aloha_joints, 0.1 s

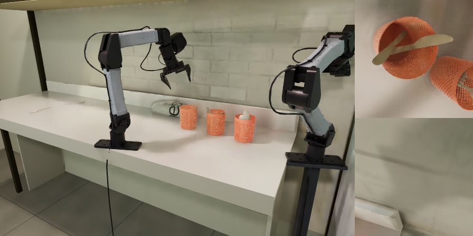R joints -42 40 66 -66 -35 -25, 192 -447 306, 85 -1 -53, -2 -100 -1, 98. L joints -44 85 91 -72 2 -58, 238 167 241, 28 -30 -91, 18 -92 35, 98. Camera -943 -29 478, 93 16 -33, 17 -99 -1
[-0.763, 1.485, 1.590, -1.256, 0.027, -1.005, 1.00, -0.741, 0.692, 1.145, -1.154, -0.603, -0.438, 1.00]

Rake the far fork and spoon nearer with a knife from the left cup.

[-0.764, 1.485, 1.578, -1.260, 0.019, -1.009, 0.99, -0.741, 0.692, 1.145, -1.154, -0.603, -0.438, 1.00]
